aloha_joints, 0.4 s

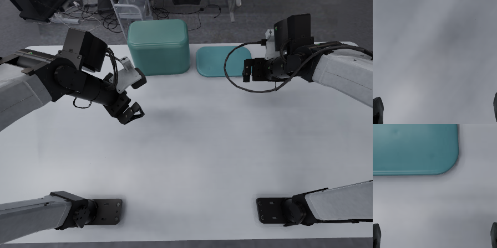R joints 11 98 70 -28 6 9, 431 -244 128, 57 0 -82, 0 -100 1, 98. L joints -17 86 66 -50 13 31, 308 176 141, 26 -32 -91, -77 -64 0, 97. Camera 53 7 574, 39 0 -92, -1 -100 0
[-0.301, 1.492, 1.148, -0.867, 0.228, 0.533, 0.99, 0.190, 1.708, 1.228, -0.495, 0.109, 0.153, 1.00]

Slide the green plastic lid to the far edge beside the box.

done
